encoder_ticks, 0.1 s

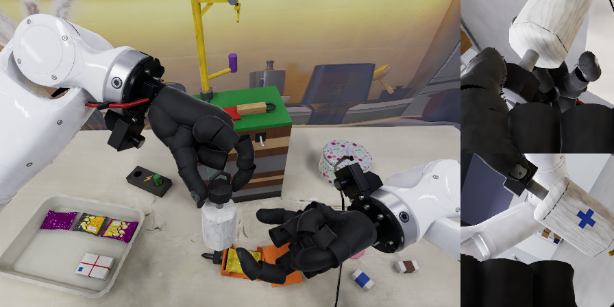R joints -74 -27 54 -119 -131 28 -73, 253 -32 343, 43 90 -3, 87 -43 -24, 56, tips -47 -111 209, -31 -171 210, -30 -119 117, -5 -123 123, 0 -119 94. L joints 38 -56 -53 -102 -31 -16 -79, 272 8 400, -86 -24 -45, 33 -93 -15, 24, tips -3 122 219, 1 151 206, -11 112 130, -3 124 111, 16 121 105. Camera 71 -10 673, 69 2 -72, -2 -100 -4
1203,1739,2658,698,554,2369,1222,56,-47,-111,209,-31,-171,210,-30,-119,117,-5,-123,123,0,-119,94,2480,1408,1442,886,1696,1870,1147,24,-3,122,219,1,151,206,-11,112,130,-3,124,111,16,121,105

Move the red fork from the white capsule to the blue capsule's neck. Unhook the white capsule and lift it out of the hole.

1211,1735,2659,691,538,2388,1206,58,-46,-112,209,-31,-171,210,-30,-119,117,-5,-123,123,0,-119,94,2455,1433,1482,889,1675,1854,1173,0,-3,122,219,1,151,206,-11,112,130,-3,124,111,16,121,105
